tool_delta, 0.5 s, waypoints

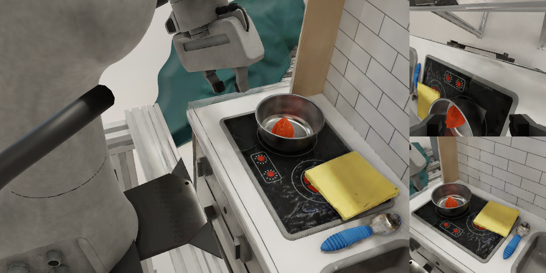R 42 430 565, 35 84 -41, -51 54 67, 58. Camera 521, 0 70 72, 100 0 0

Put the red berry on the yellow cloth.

R454443538447495474495
